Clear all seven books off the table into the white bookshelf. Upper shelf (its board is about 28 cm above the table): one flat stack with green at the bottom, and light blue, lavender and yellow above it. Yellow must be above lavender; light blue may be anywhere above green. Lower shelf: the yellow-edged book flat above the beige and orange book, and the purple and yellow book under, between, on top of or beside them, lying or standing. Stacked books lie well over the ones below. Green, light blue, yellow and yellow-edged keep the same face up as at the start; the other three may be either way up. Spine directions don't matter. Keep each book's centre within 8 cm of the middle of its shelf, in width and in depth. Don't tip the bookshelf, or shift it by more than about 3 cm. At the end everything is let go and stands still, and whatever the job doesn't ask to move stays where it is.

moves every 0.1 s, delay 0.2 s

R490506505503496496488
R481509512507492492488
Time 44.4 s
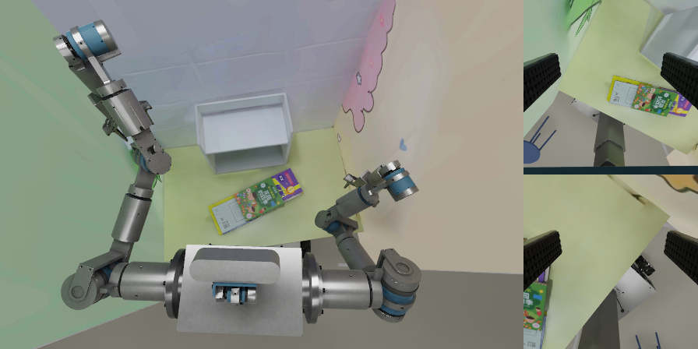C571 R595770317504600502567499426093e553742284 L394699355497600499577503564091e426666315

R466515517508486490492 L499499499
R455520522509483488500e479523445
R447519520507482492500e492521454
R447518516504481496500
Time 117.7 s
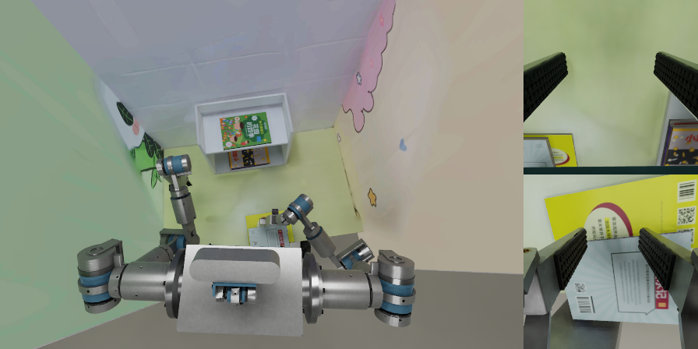C571 R504818294472595513596529496048e582764237 L413798326500600499486501599081e429752268

R497493477507517524500e553471400
R500492473507518524500
R502492470506518524500
R513493462504519520500
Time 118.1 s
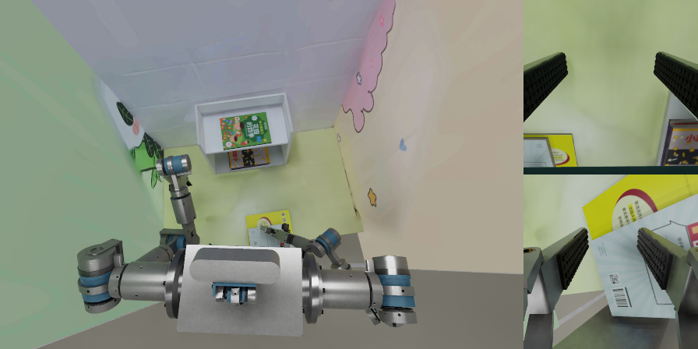C571 R501814286446576537574564479049e603754199 L413798326500600499486501599081e429752268

R523491455502519517500e530430438
R528503450502516516500
R531514452503515515500
R530523455504514513500
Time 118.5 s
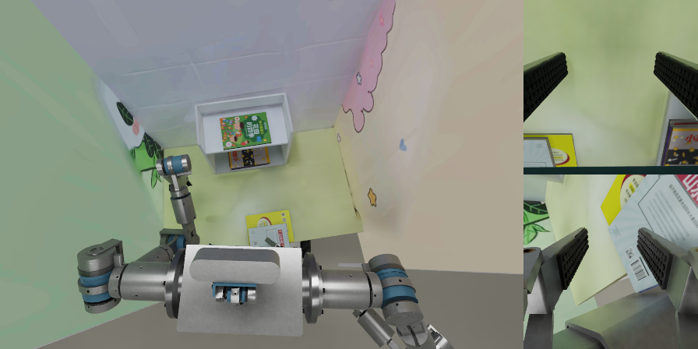C571 R508811269440555558545583468049e617732175 L413798326500600499486501599081e429752268

R525527458505514513500
R519535477509511514500
R514541496513508515500
R507527505513507513500
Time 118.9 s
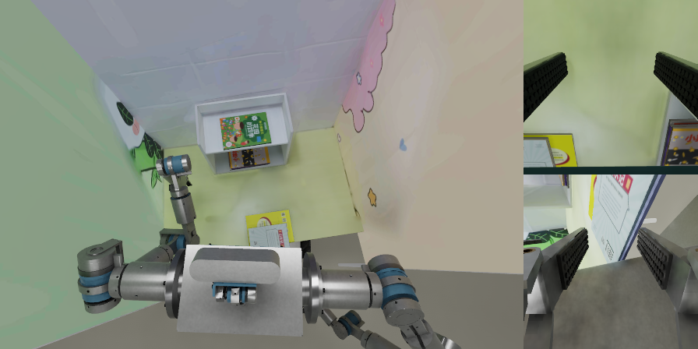C571 R520825251443537573519593468049e617730174 L413798326500600499486501599081e429752268

R498511505512506512500
R497503503507504507500
R497500502
hold
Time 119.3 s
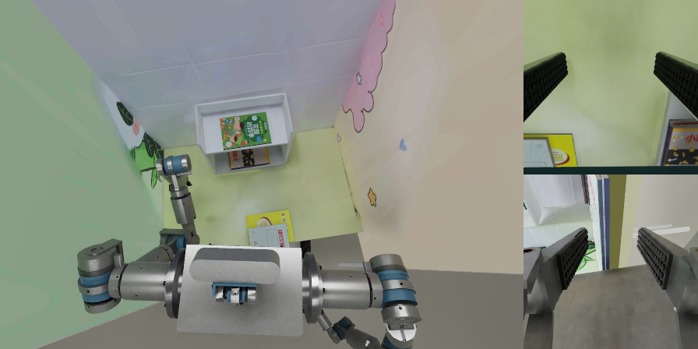C571 R521833253446516583502598483049e603746181 L413798326500600499486501599081e429752268

hold
hold
R493500509
R487499519
R484499525
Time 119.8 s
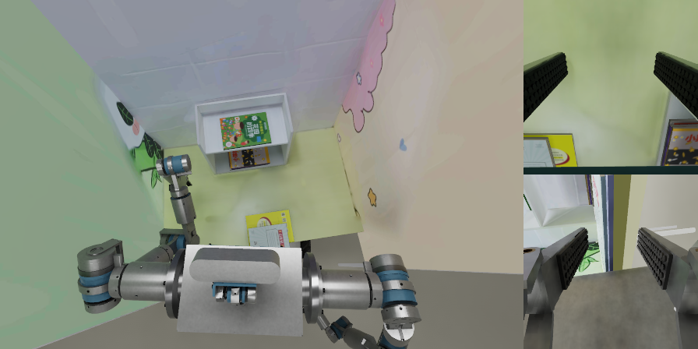C571 R520833253446516583503598482049e601748182 L413798326500600499486501599081e429752268

R482500526
R483500524
R485500522
R492495512500500500485
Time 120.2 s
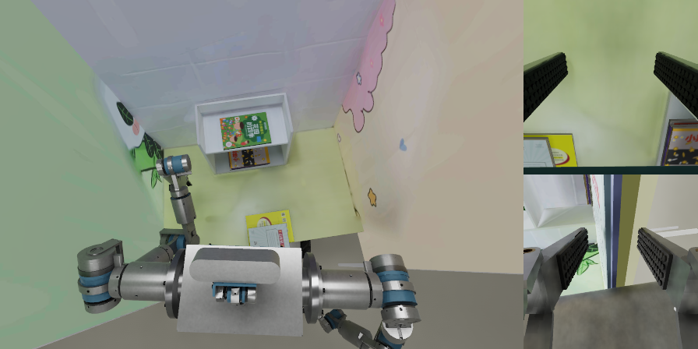C571 R514833264446516583503598482049e600749184 L413798326500600499486501599081e429752268

R498489503500500500485
R500489500500500500477e504492490
R501490500500500500486e503492491
R500494499500500500473
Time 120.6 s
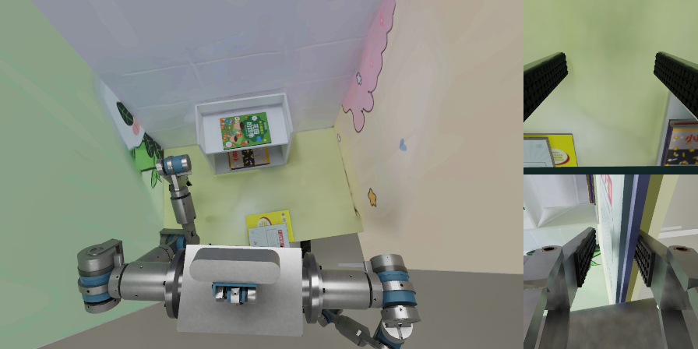C571 R511829268446516583503598483028e600749184 L413798326500600499486501599081e429752268

R500499499500500500481
R500501500499500500490
R500499500500500500489
R500500500500500500489
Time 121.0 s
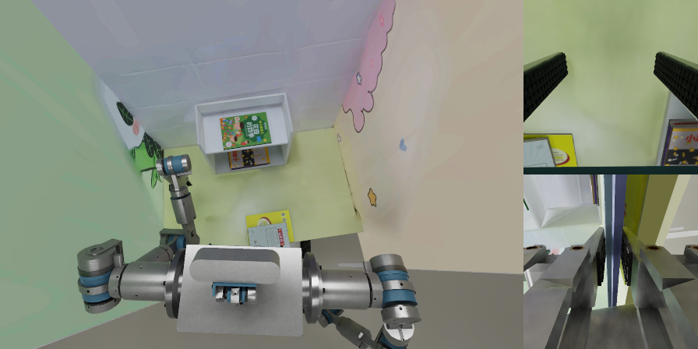C571 R511827268446516583503599483012e601748182 L413798326500600499486501599081e429752268

R500491500498500500490
R500482500497500500490
R501481499497500499490
R501481499497500499490
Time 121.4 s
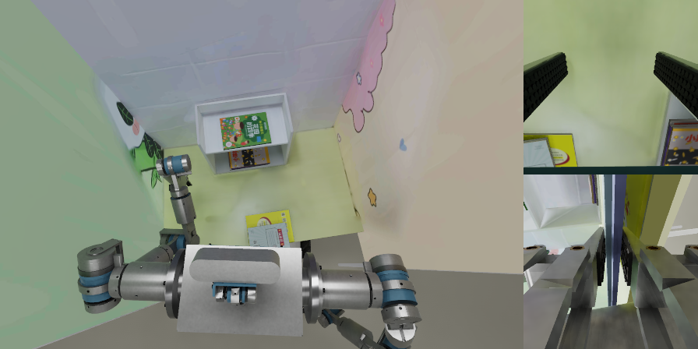C571 R511824268446518582503598480012e604745180 L413798326500600499486501599081e429752268

R501489499
R501498500
hold
hold
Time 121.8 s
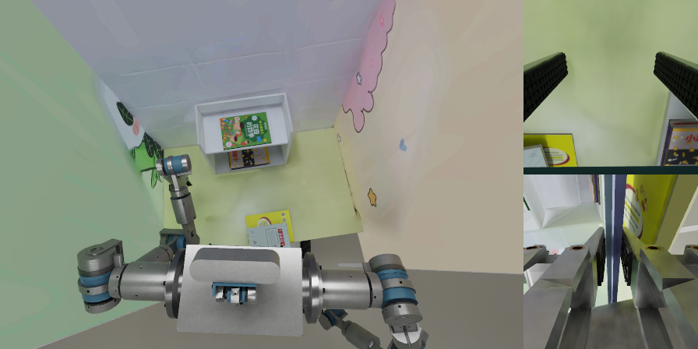C571 R511820267446521581504597477012e607741177 L413798326500600499486501599081e429752268

hold
R497488509501501500490
R494479517501502500490
R491466525502504501490
R489456532504505501490
R489451535505504501490
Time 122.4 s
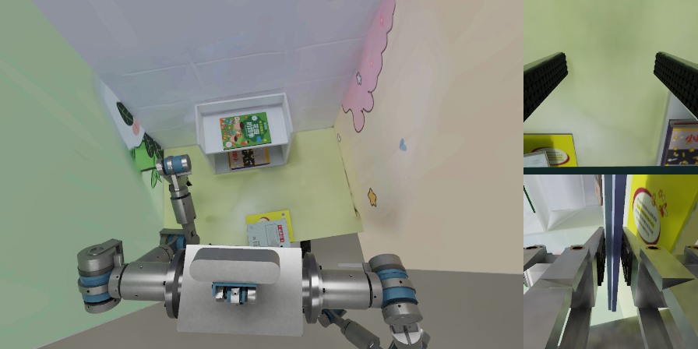C571 R509811275449519584503598480012e607740176 L413798326500600499486501599081e429752268

R489450535505504502490
R488451536504504502490
R487453537504504502490
R488454540504503502490
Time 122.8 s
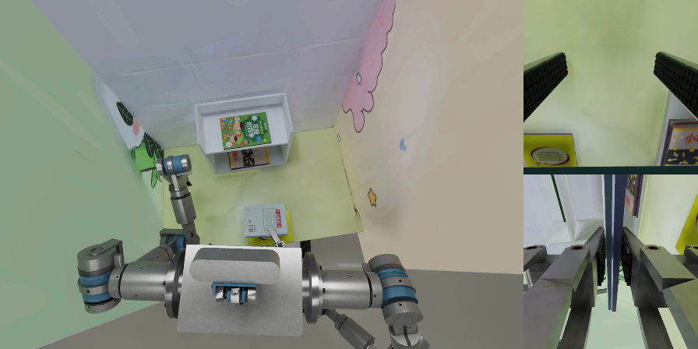C571 R504789290454512588501599487012e601739173 L413798326500600499486501599081e429752268

R488456543504503501490
R488459546503502501490
R487461547503501502490
R488463550
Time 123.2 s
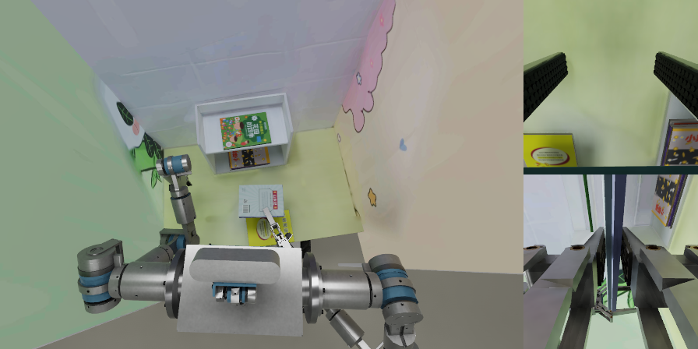C571 R499771309457507590498600492012e591743175 L413798326500600499486501599081e429752268

R487465552
R487466553501499501490
R487467553500498501490
R487469554499498499490
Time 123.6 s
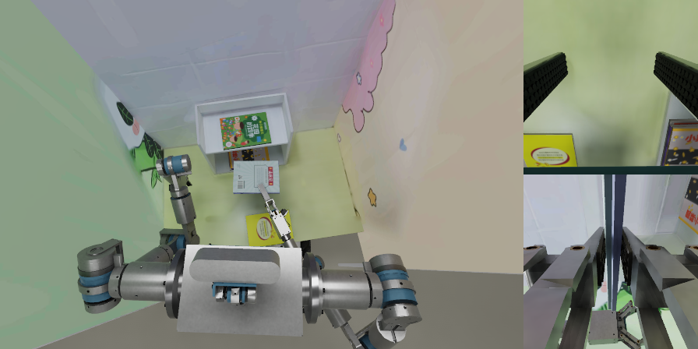C571 R494757331457505590497600493012e578752186 L413798326500600499486501599081e429752268

R487471555498498499490
R488483557497497499490
R488495559496496498490
R489505559493495498490
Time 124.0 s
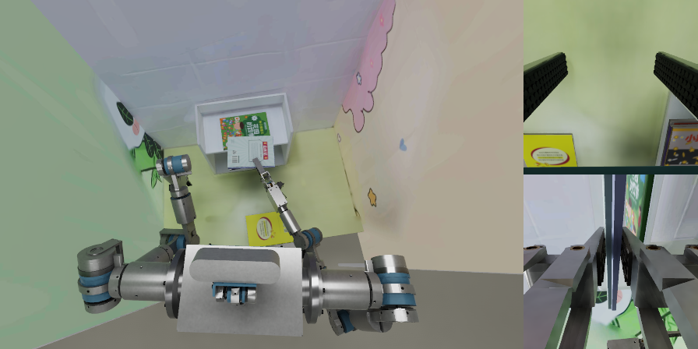C571 R490746356453508588499599490012e563759208 L413798326500600499486501599081e429752268

R490512557491494498490e494507576
R492510543494496498490e504504560
R495505531497498498490
R496509520
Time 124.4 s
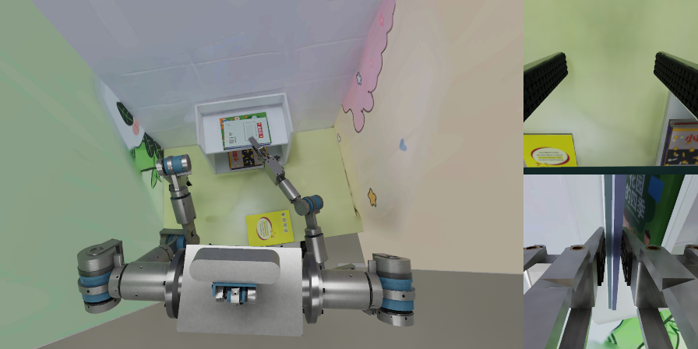C571 R487752379448520583503598479012e559763233 L413798326500600499486501599081e429752268

R498511513
R499505506500499500514e510502509
R500498503500500500512e508501507
R500498501501500500509
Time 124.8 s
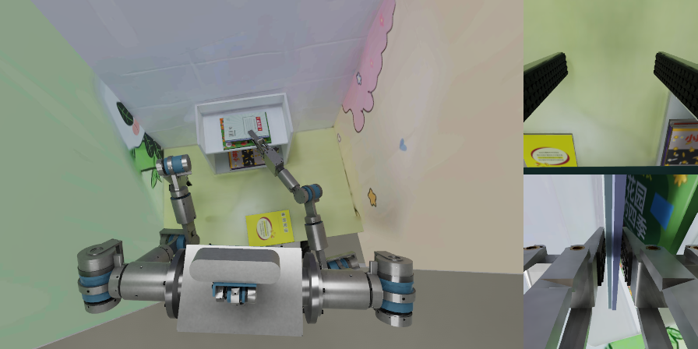C571 R485755384447521582503597477013e561763242 L413798326500600499486501599081e429752268

hold
hold
hold
hold
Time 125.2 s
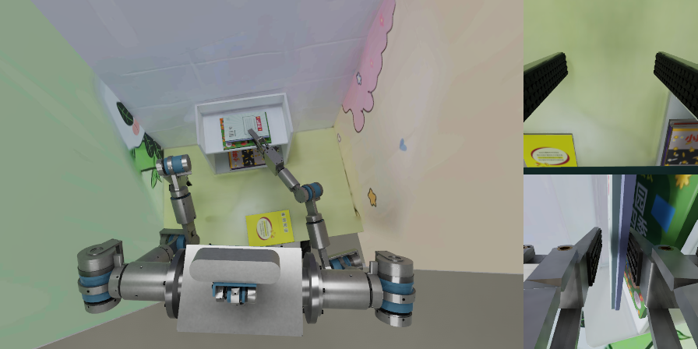C571 R485755385447521582503597477022e561763245 L413798326500600499486501599081e429752268

R500500501493500499508
R500501502486500498508
R499498502483500497513
R498499502481500496509e485484543
R500498493489500498506e504494528
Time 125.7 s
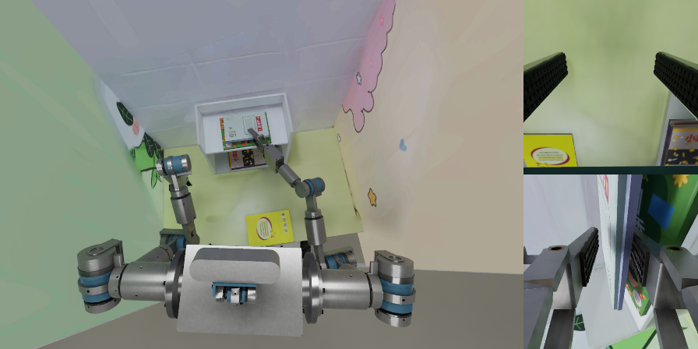C571 R485756385447537576506591459032e556761249 L413798326500600499486501599081e429752268

R504497485497500498500
R504502479
R503501478e515508491
R505502476501498497500e523509495
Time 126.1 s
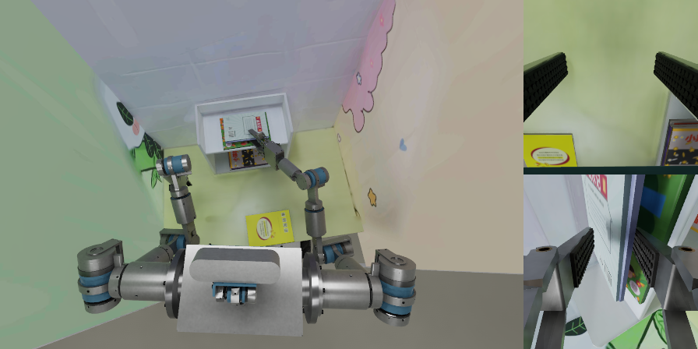C571 R486754380448546572507586450037e556759256 L413798326500600499486501599081e429752268

R508503476503496493500
R511516468505496487540
R515527461508496482540
R514540460505495478530
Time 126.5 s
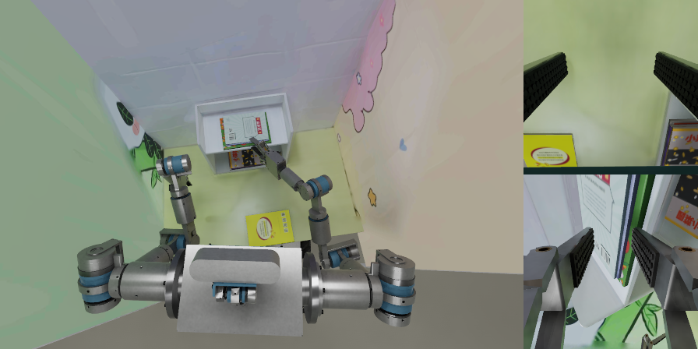C571 R488756368450548572518587455051e562762251 L413798326500600499486501599081e429752268

R513551462500494474511
R513550462497490473500
R513546461496486473500
R513543463494484475500
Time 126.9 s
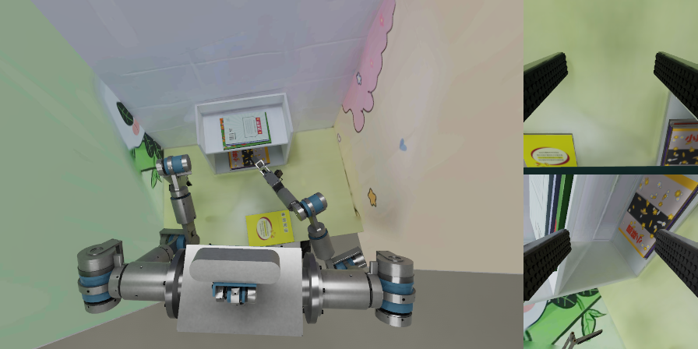C571 R493776350463564567554574460079e568765244 L413798326500600499486501599081e429752268

R512542465492483476500
R510542467490482478500e496497515
R510542469489481479500e493496515
R509541472487481480500
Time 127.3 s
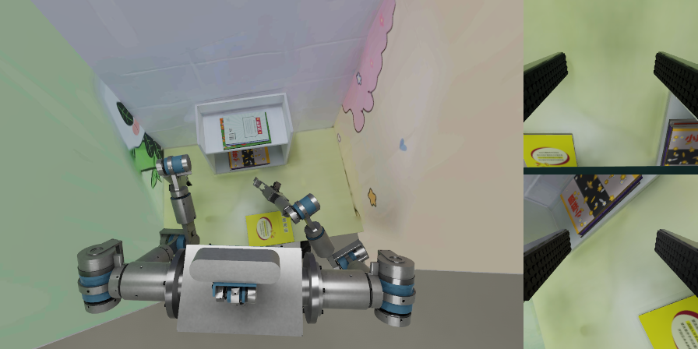C571 R499795335475583550586543472079e570764250 L413798326500600499486501599081e429752268

R508540474485481481500
R506539478483482484500
R505539481481482485500
R504536486483484488500
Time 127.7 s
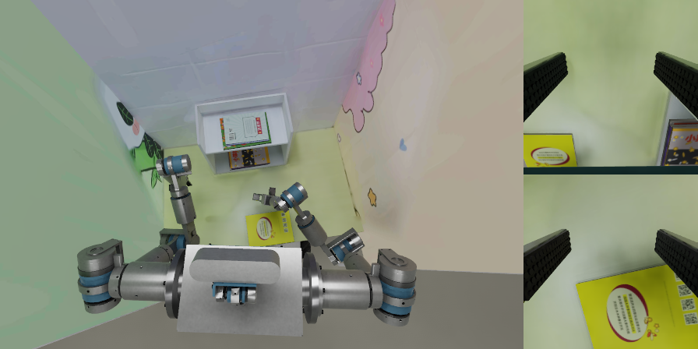C571 R502813323489597522599513494079e565761260 L413798326500600499486501599081e429752268

R502533489485487492500
R501530493492493495500
R500527497498498498500
R500516499
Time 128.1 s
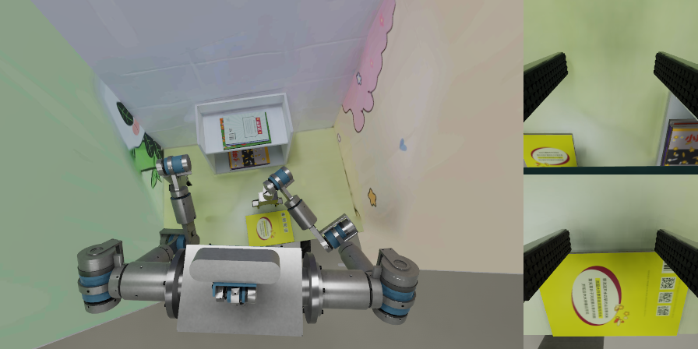C571 R503828318500600500599500512079e560756269 L413798326500600499486501599081e429752268

R500504499
hold
hold
R501507500
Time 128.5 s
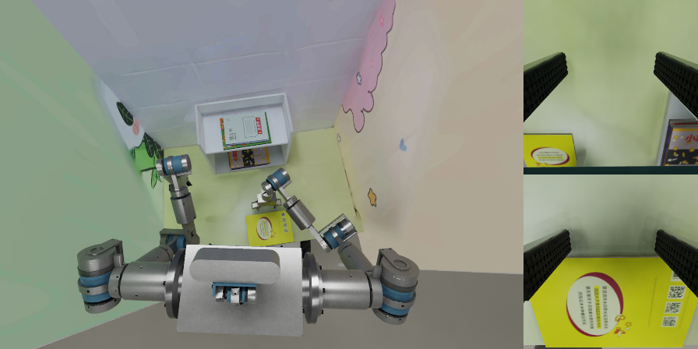C571 R502832317500600499599500513079e560757268 L413798326500600499486501599081e429752268

R501513500500499500500
R501513499
R501511499
R502506492
R503501485
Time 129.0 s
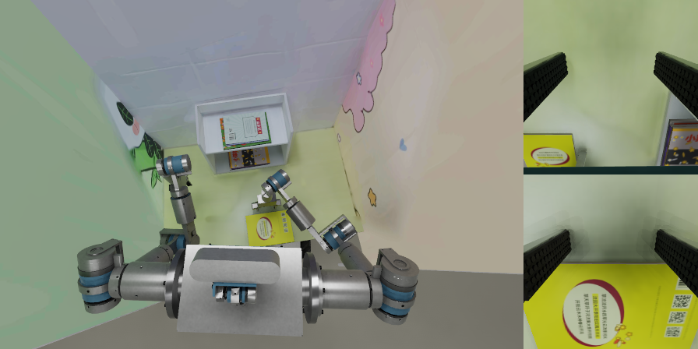C571 R502836317499600500599501514079e561757267 L413798326500600499486501599081e429752268

R504500482
R504501481
R504501480e510506491
R504501480e511506491
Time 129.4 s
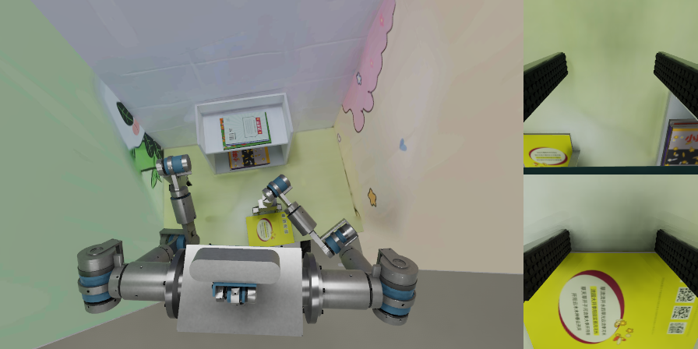C571 R503837310499600500599501514079e563760263 L413798326500600499486501599081e429752268

R504501482
R504501483
R501495495
R499489507
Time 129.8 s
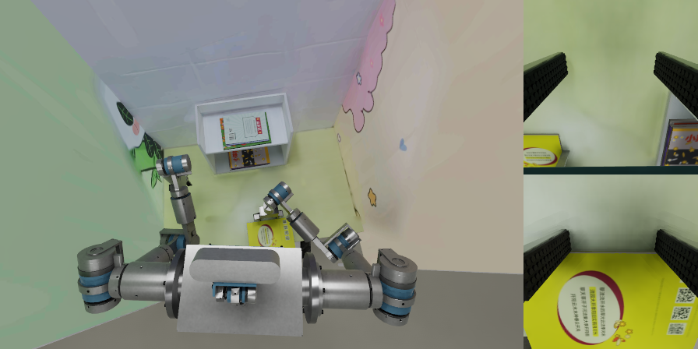C571 R505837303500600500599500514079e566761260 L413798326500600499486501599081e429752268

R501470504501501502500
R502454495502502503500
R500467487505508513471
R498484481508514523471
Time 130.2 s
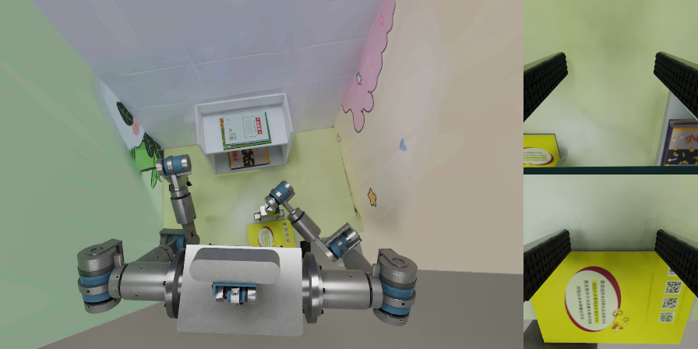C571 R505825303498600501599502512079e570763255 L413798326500600499486501599081e429752268

R502492477509516525482
R500492475509516525500
R502493472508516524500
R503493470508517524500e559466396
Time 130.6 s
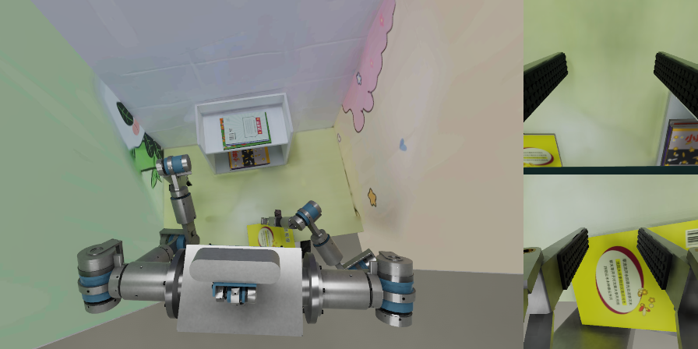C571 R503818295464591521592538492049e588763227 L413798326500600499486501599081e429752268

R507493464508518523500e555447396
R509492457506519523500
R518495448502519519500
R525498442499519516500
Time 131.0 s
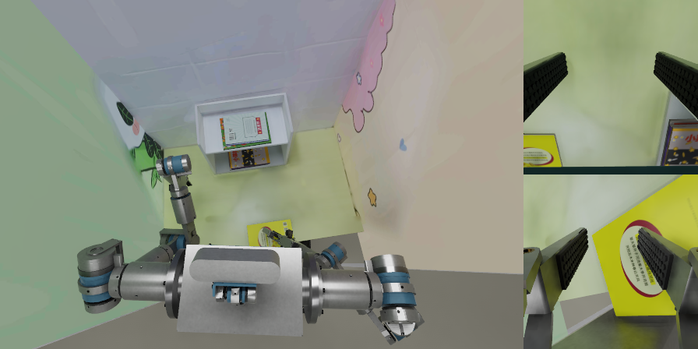C571 R504813282444568546567571478049e609746189 L413798326500600499486501599081e429752268

R528512447502516517500
R530525454505514519500
R529533465503511514500
R525538473499507509500
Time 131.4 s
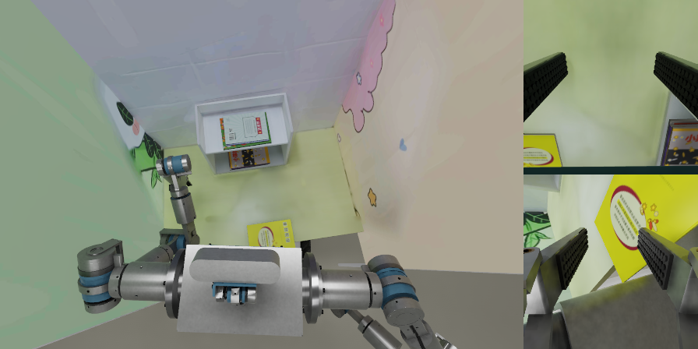C571 R516819259442550564538586467049e619727172 L413798326500600499486501599081e429752268

R519533489507508514500
R515526501516511518500
R507513502515509516500
R502504502512508512500
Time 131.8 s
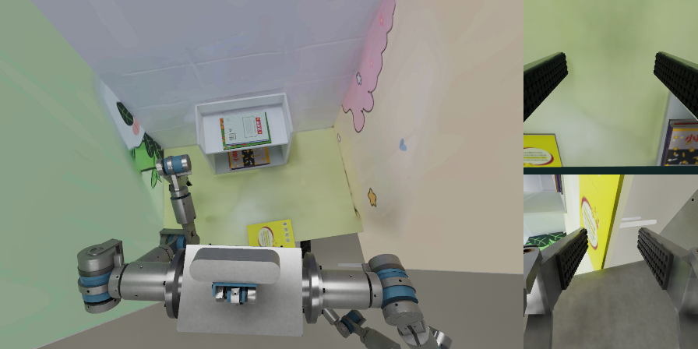C571 R525834253443530576514595473049e615735177 L413798326500600499486501599081e429752268

R500501501507504506500
R498501500
hold
hold
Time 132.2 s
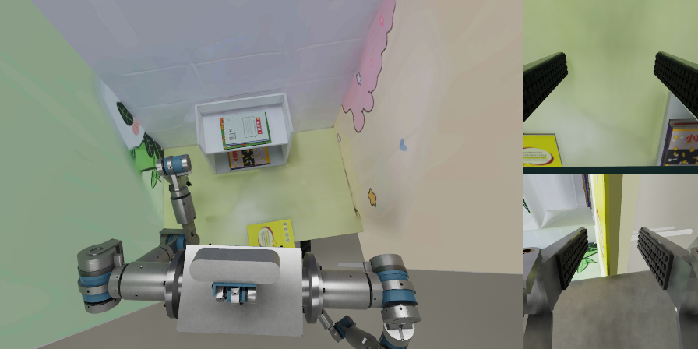C571 R525835253446516583502599483049e601748182 L413798326500600499486501599081e429752268

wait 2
R493500510
R487500519
R484499524
R482500526
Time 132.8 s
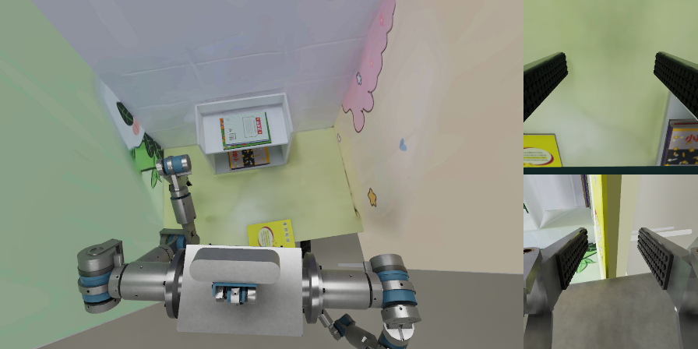C571 R523835256446516582503598483049e601749183 L413798326500600499486501599081e429752268

R484500525
R485500522
R492496512500501500486
R498492503500501500486
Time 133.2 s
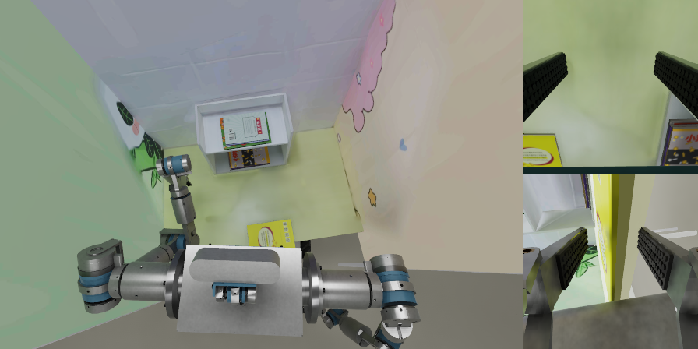C571 R517835267446516582503598483049e600750185 L413798326500600499486501599081e429752268

R500492499500500500479
R501492499500500500488
R501492500499500500482
R500492500500500500489
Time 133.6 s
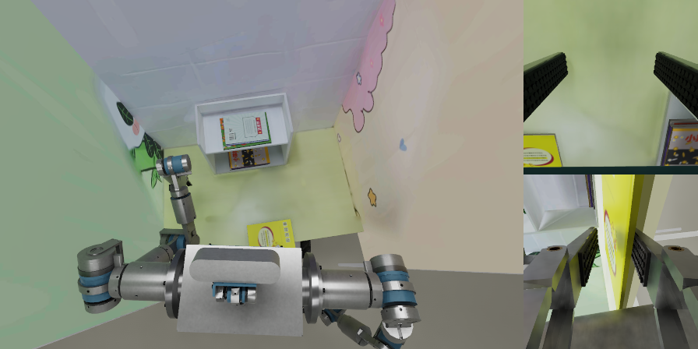C571 R515832268446515583502599483023e601749185 L413798326500600499486501599081e429752268

R501496499500500499483
R500499499500500500489
hold
hold
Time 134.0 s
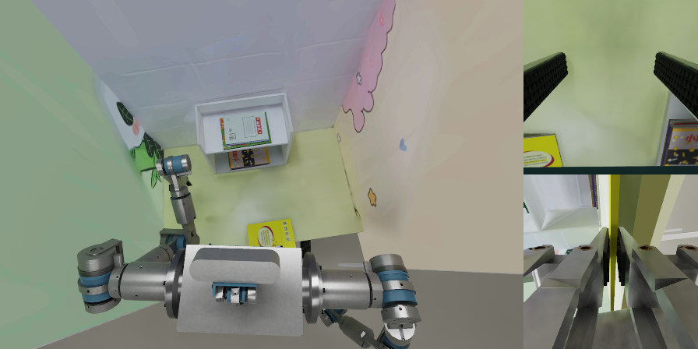C571 R515829268446516583503599483006e603748183 L413798326500600499486501599081e429752268

hold
R500492501498500499496
R500484500497500499496
R501482499497500500496
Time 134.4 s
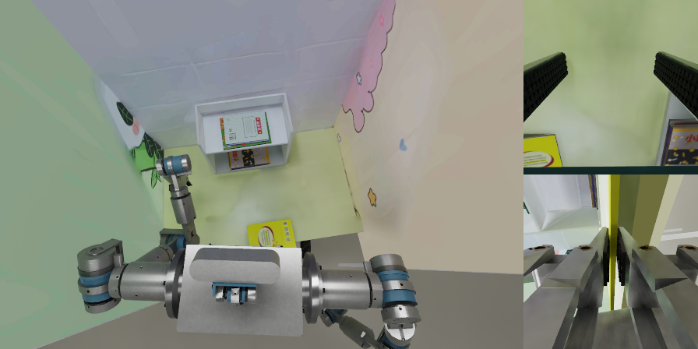C571 R515828269446517582503598482006e604746182 L413798326500600499486501599081e429752268

R501483499496500500496
R501491499
R501498499
hold
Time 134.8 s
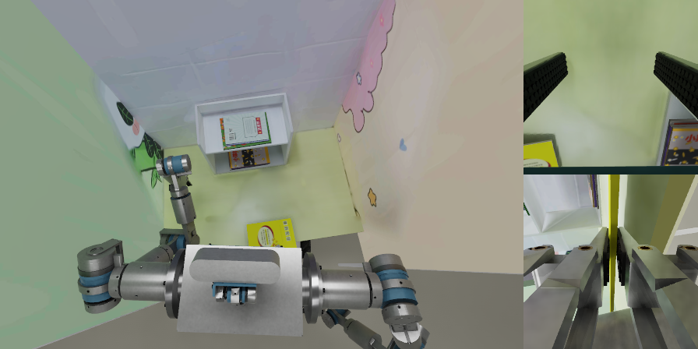C571 R515821268446521582503597477006e609742178 L413798326500600499486501599081e429752268

hold
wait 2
R497490509502500500496
R493479519503500500496
R490470527504499501496
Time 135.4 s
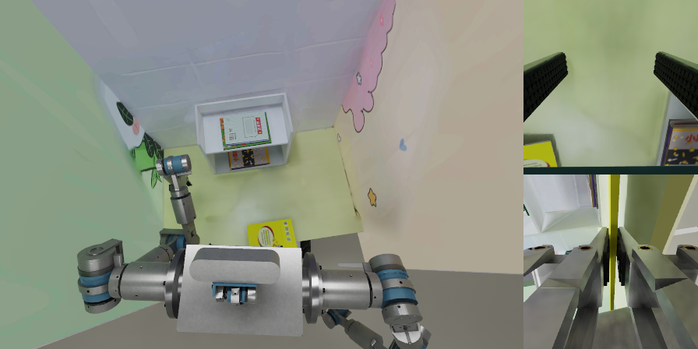C571 R515820269446520582503598478006e610741178 L413798326500600499486501599081e429752268

R488463533505499502496
R487458537506500502496
R487456539506500501496
R487456540505500501496
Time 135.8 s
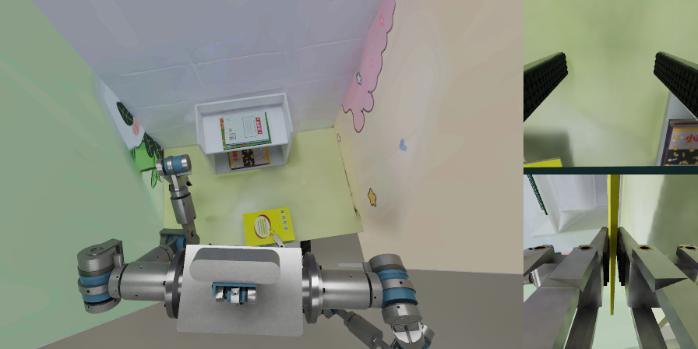C571 R510804283445513583501599485006e611742180 L413798326500600499486501599081e429752268

R487456539505500501496
R486457540506500501496
R486458542506500501496
R487459543505500501496
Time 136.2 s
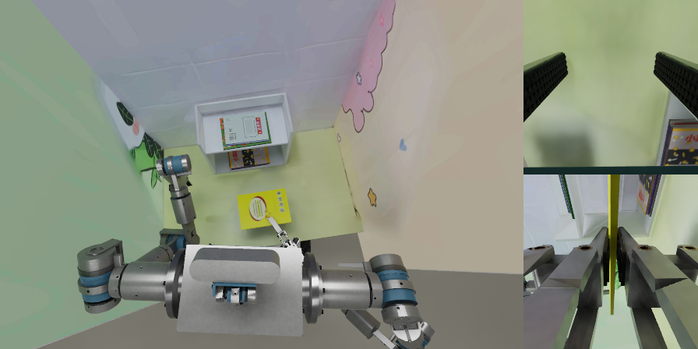C571 R505786301445506583501600494006e610745184 L413798326500600499486501599081e429752268

R487459544504500501496
R486461546503500501496
R486463547503501500496
R486467549
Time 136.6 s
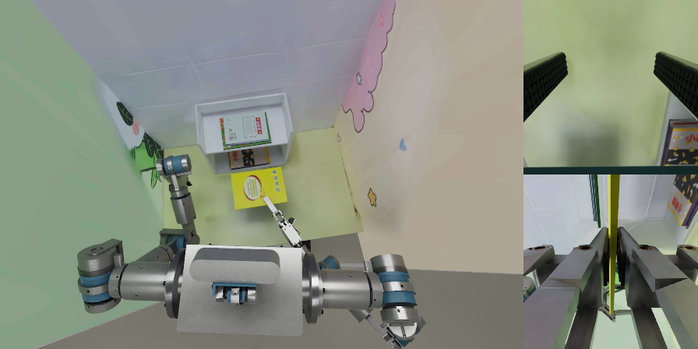C571 R500769321445500583500600500006e605753193 L413798326500600499486501599081e429752268

R486469551
R487472554499500500496
R486476555498500500496
R486477555495501499496
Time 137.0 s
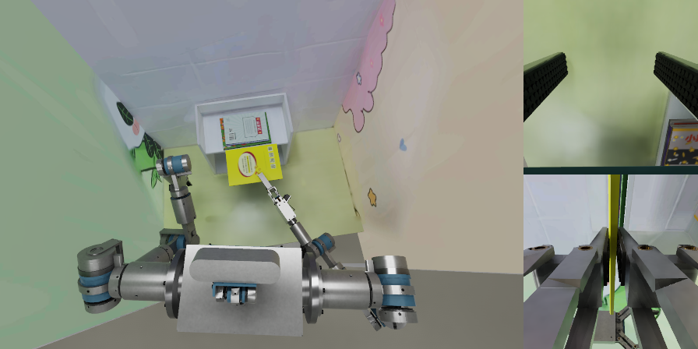C571 R495756343446501584501600500006e594761209 L413798326500600499486501599081e429752268

R485478555492501499496
R486486553490500499496e460505555
R487493551489500499496e464499557
R491498540491500498496
